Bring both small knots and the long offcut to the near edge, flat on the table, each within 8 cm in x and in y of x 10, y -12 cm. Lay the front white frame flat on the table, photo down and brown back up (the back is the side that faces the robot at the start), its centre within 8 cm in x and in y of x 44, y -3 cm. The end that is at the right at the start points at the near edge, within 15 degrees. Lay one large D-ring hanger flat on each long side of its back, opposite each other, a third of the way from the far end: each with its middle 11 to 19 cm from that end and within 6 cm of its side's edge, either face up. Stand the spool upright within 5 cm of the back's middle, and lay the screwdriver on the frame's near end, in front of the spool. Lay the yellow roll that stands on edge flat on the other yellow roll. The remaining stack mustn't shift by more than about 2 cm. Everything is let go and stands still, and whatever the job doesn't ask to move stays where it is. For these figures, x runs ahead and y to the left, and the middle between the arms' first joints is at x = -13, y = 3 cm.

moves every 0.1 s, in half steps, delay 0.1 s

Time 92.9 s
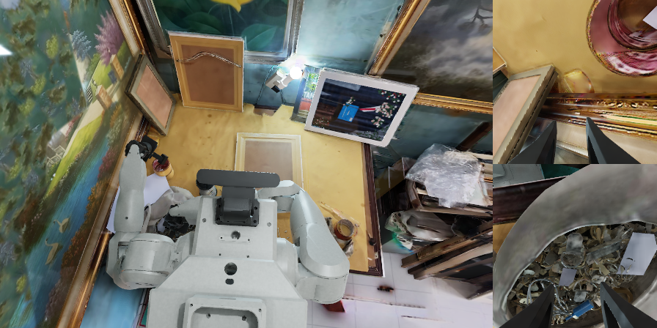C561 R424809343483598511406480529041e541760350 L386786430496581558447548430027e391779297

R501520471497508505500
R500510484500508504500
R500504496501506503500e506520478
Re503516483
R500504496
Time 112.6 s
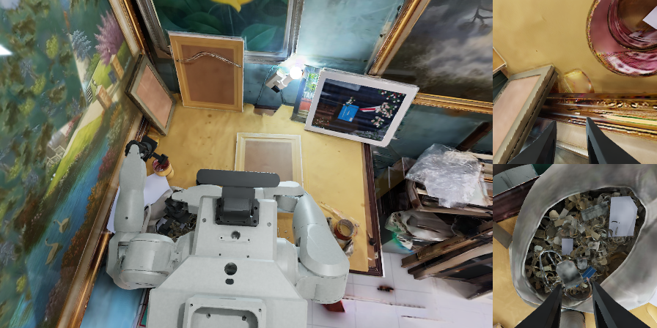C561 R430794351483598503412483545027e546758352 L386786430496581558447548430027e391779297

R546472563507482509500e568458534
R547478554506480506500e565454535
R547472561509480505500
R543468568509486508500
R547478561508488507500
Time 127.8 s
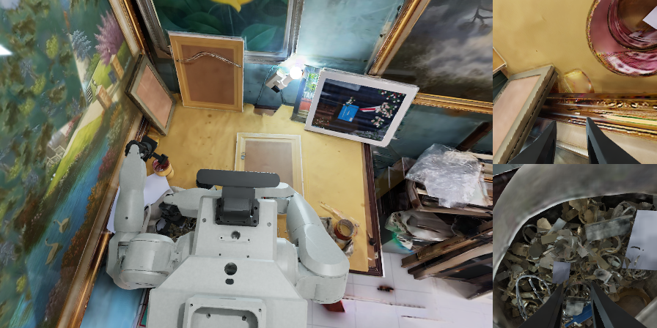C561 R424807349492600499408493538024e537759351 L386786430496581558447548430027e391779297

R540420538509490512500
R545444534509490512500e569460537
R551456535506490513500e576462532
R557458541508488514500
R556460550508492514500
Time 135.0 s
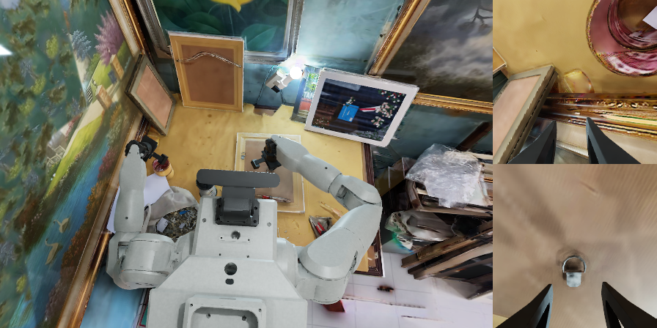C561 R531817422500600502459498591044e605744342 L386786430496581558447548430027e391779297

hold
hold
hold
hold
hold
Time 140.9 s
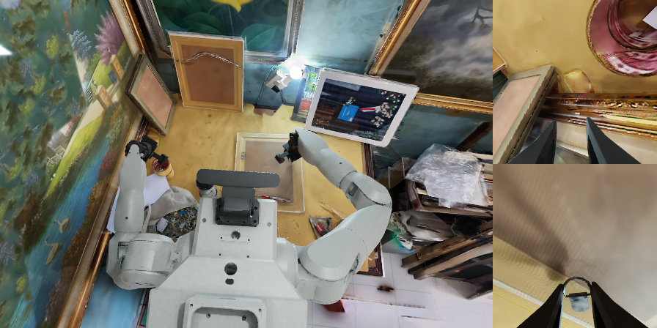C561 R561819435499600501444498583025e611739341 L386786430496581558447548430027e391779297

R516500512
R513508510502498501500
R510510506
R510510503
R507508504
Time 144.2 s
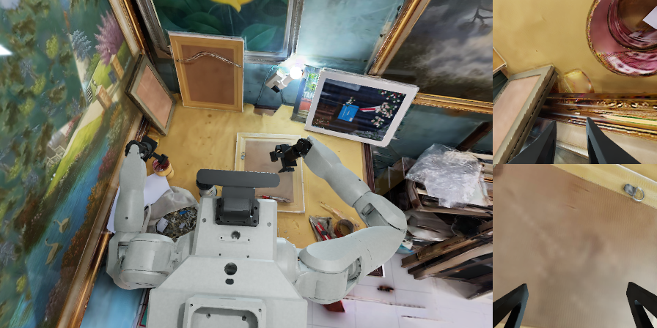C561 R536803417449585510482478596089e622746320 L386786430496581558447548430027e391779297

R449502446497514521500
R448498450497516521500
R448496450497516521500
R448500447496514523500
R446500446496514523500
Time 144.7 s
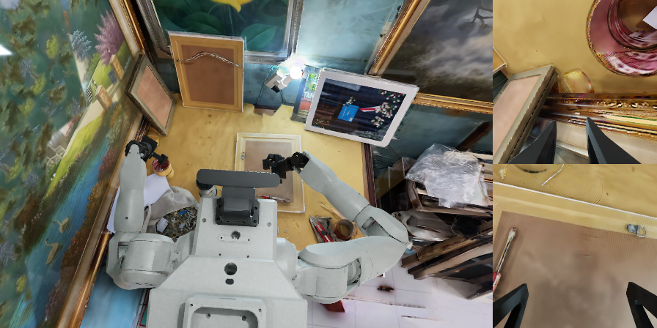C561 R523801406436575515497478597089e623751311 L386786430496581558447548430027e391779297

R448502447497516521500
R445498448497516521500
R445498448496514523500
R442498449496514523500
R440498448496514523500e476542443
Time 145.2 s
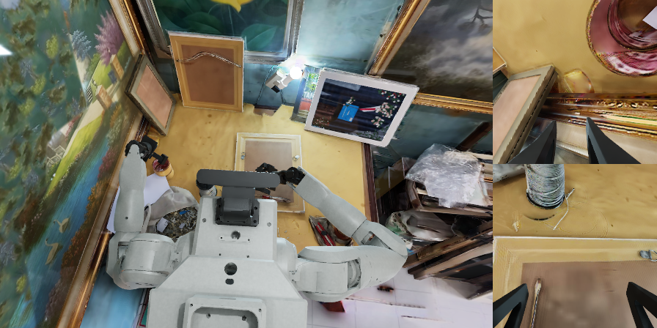C561 R509800394424560525517481597089e621758298 L386786430496581558447548430027e391779297

R439496447497514524500e471542440
R437498446496516526500
R436500443494514525500
R437496446494514525500
R436494452497514524500
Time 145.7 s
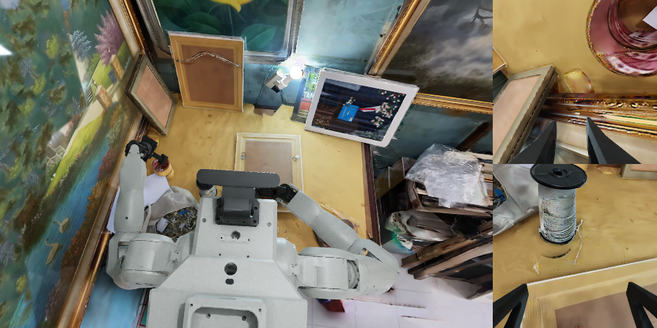C561 R496799383418547534532488594089e615766286 L386786430496581558447548430027e391779297

R434492458499514525500
R457496474498508515500
R461498488497506512500
R460498501499510513500
R455492508501510514500
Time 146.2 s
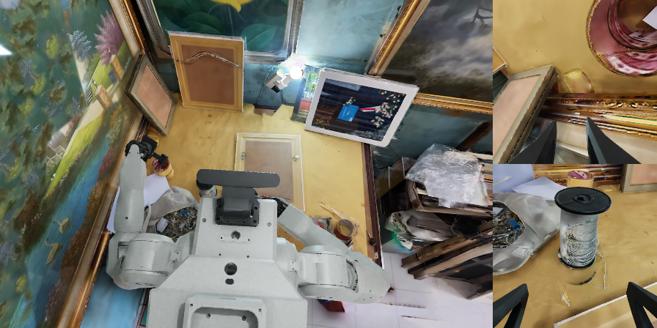C561 R484798376416534542543495590089e607773277 L386786430496581558447548430027e391779297

R468496502499504509500
R481502505499504506500e472516492
R484504511500504504500e473516495
R480506514500504504500
R479500511
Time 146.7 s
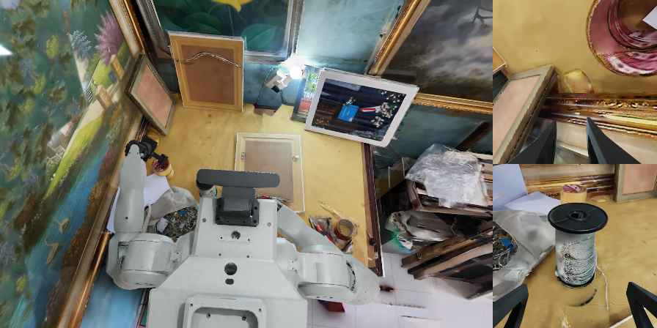C561 R478798378415529544546498589089e600778276 L386786430496581558447548430027e391779297

R484500511500502504500
R488500512
R487500511501504503500
R487498511
R489500507
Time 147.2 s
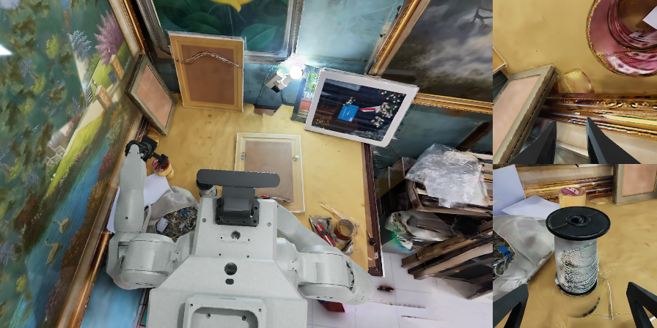C561 R475799379415527546547500588089e596779276 L386786430496581558447548430027e391779297

R494500506
R500500504
R501498505
R500498504
R500498504
R501498503
hold
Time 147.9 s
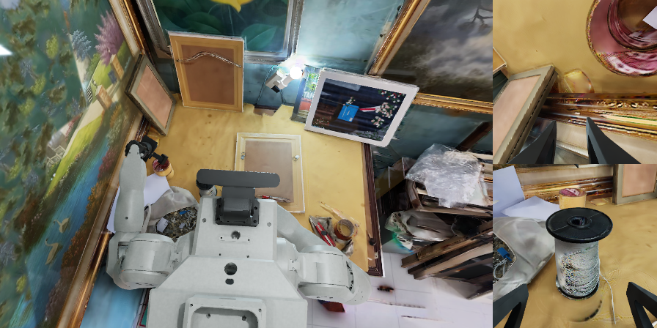C561 R474799379415527546548500588089e594781277 L386786430496581558447548430027e391779297

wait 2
R485508510
R470516519
R458516526
R456512527
R458510526
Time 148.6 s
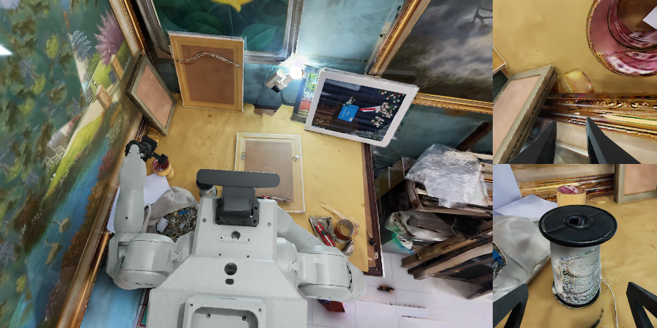C561 R467803383415527546548500588089e589783280 L386786430496581558447548430027e391779297

R461510523
R475504515
R478500513
R477502512
R478506513
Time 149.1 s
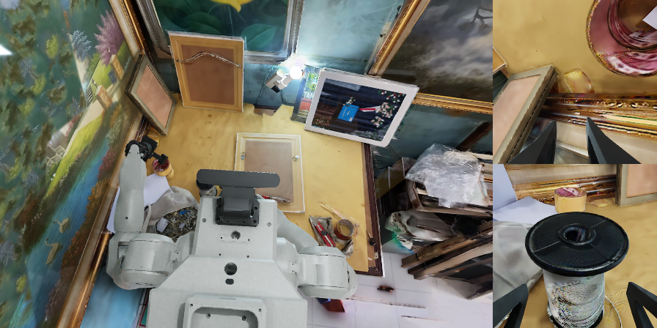C561 R461804388416527546548500588089e582785284 L386786430496581558447548430027e391779297

R483500506
R487500506
R489502507
R486504508
R484500507
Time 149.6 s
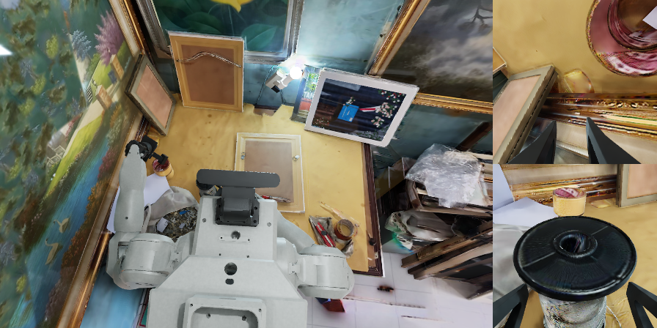C561 R457805390415526546548500588089e579786286 L386786430496581558447548430027e391779297

R485500505
R488502504
R493502503499500502492
R499502502499500502492
R501502498500500500485
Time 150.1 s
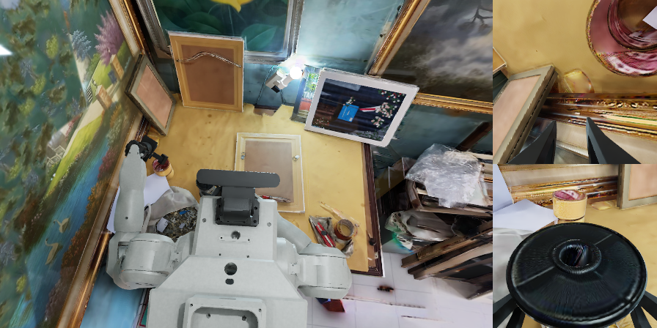C561 R455805391415526546548500588081e577787288 L386786430496581558447548430027e391779297

R499502497500500500485
R499500497500500500485
R501500498500500500485
R501502498500500500485
R501502498500500500492
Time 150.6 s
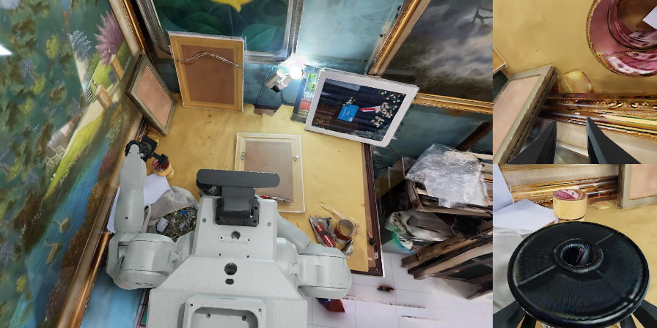C561 R455805390415526546548500588065e577787288 L386786430496581558447548430027e391779297

R500500500500500500492
R500498500500500500492
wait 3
R506458501
R513416505
R533418515503504502490
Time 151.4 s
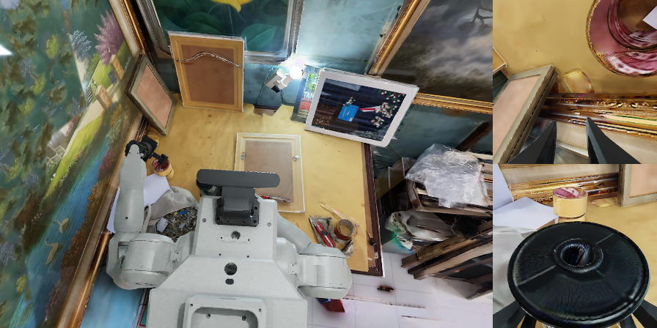C561 R456801390416530546548501588065e578786288 L386786430496581558447548430027e391779297

R552440529504506505490
R566480530502508501490
R568498527500508500490
R564496525502506501490
R561492523502506504490
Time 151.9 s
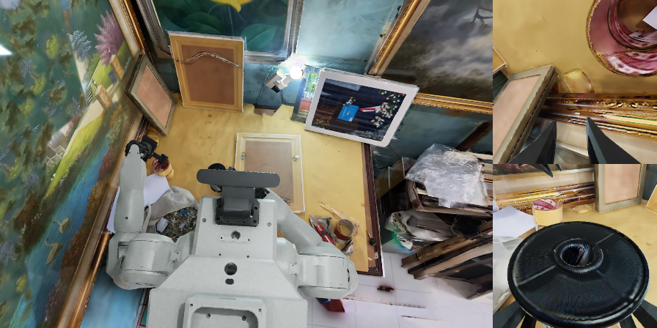C561 R472794399420528553555499584065e586784287 L386786430496581558447548430027e391779297

R561490523501506503490e522492483
R561490523501506503490e521494485
R561492523501506503490
R560494520501506503490
R564494525503506502490
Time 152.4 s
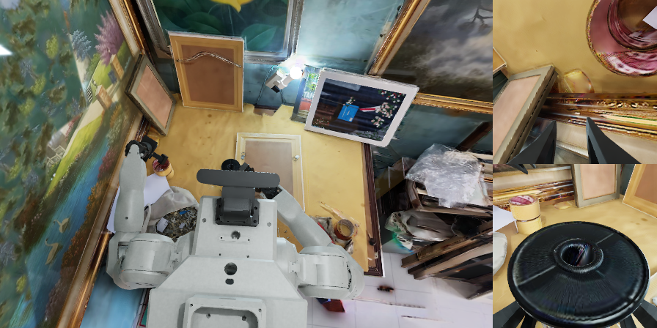C561 R487795403422528556559501581065e592781284 L386786430496581558447548430027e391779297

R567492529503508502490
R565492527502508501490
R562492525502506501490
R562494525503506502490
R563494526502506504490
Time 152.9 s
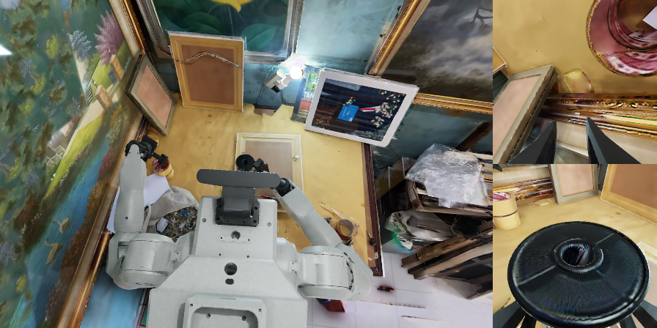C561 R504795411427528563565500576065e598778283 L386786430496581558447548430027e391779297

R565492527501506503490
R563492526502506501490
R565490527503508502490e510494495
R563492526503506502490e509496493
R536494514
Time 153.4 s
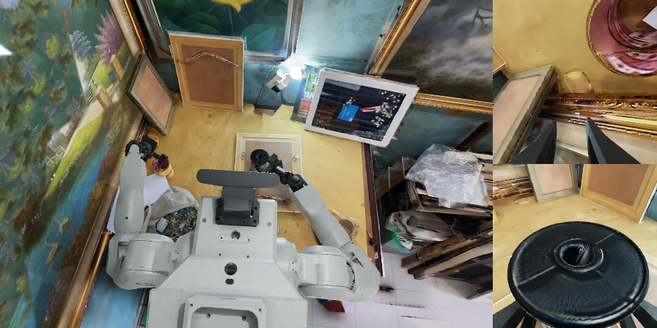C561 R519795418431528567570499572065e602776283 L386786430496581558447548430027e391779297

R526498511501502503490
R529494513501502503490
R537494515502504501490
R526492511
R514498508
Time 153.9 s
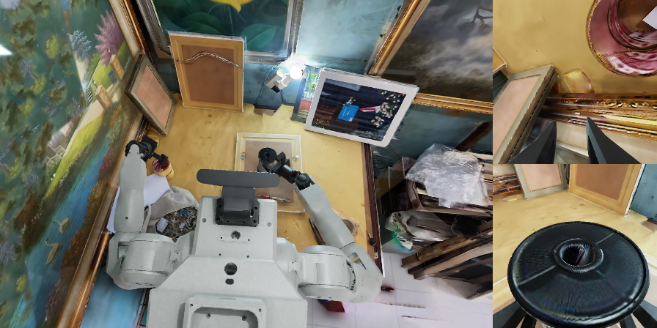C561 R529797421434529570572499569065e603775282 L386786430496581558447548430027e391779297

R504508505
R502510504
R501504505
R500498504
R500500504503500502490
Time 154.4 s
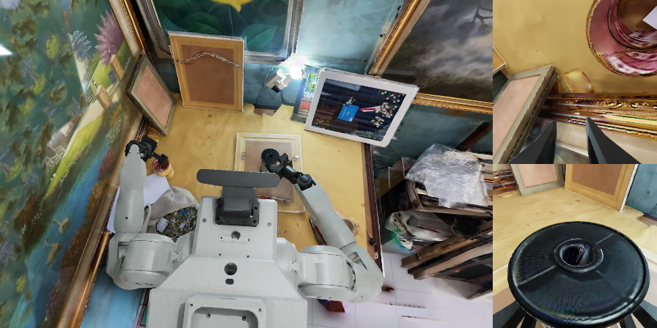C561 R531801422434528570573500569065e604775282 L386786430496581558447548430027e391779297

R500502504
R500502504
R498500503501500503526
R496500502501500503526
R496500502502500501519
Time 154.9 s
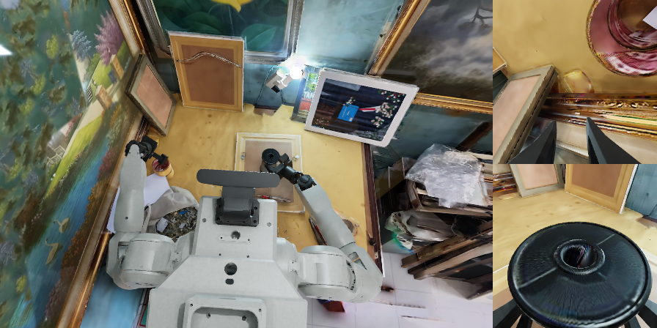C561 R531801422434527570573500569079e603775282 L386786430496581558447548430027e391779297

hold
hold
hold
R517498480
R538494460
R554492446
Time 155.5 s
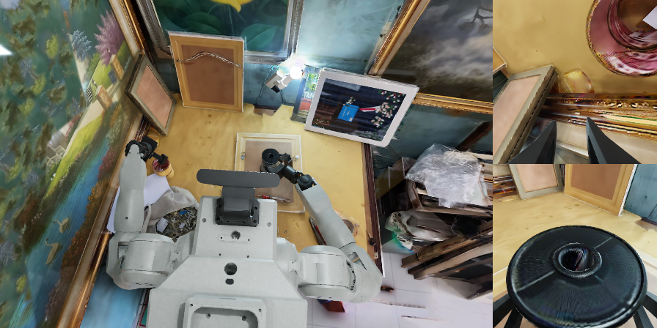C561 R533798421434524571573499568089e605774279 L386786430496581558447548430027e391779297

R554508437
R545488441
R538462448
R534426451
R539410454
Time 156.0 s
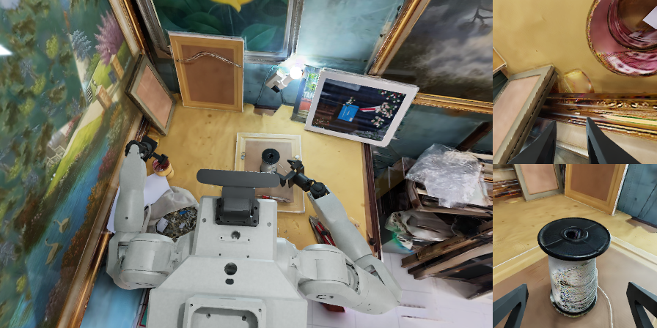C561 R544790409434525571573500568089e615767269 L386786430496581558447548430027e391779297

R521444468
R504490481e507492485
R495518490e491508492
R495514492
R499506497
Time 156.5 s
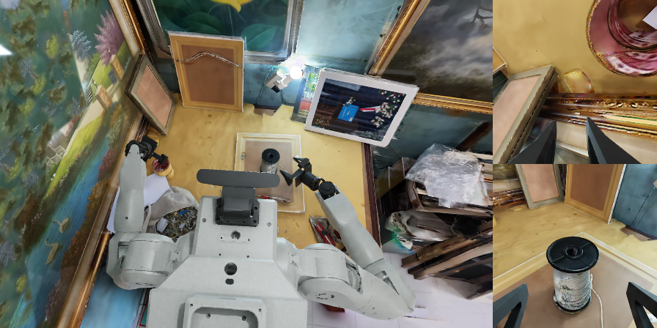C561 R547782405434524571573499568089e620762264 L386786430496581558447548430027e391779297

R499504497
R501504498
hold
hold
hold
hold
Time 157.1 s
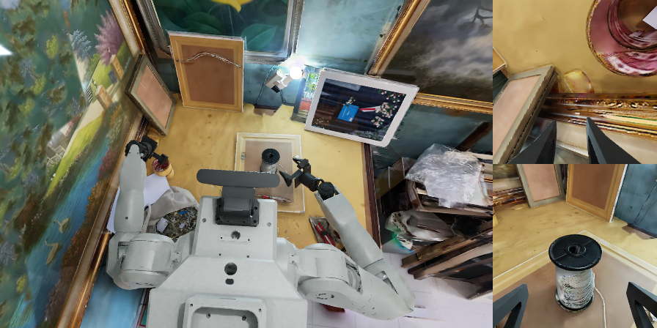C561 R547782405434525571573499569089e620762264 L386786430496581558447548430027e391779297

hold
hold
hold
hold
hold
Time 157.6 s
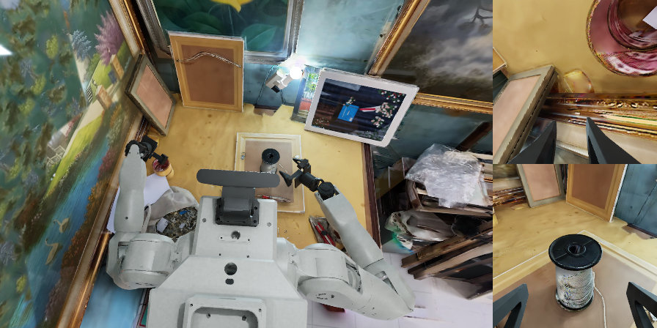C561 R547782405434525571573499569089e620762264 L386786430496581558447548430027e391779297

hold
hold
hold
hold
hold
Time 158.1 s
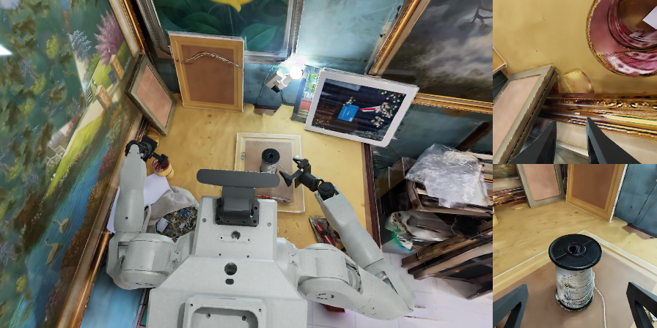C561 R547782405434525571573499569089e620762264 L386786430496581558447548430027e391779297

done
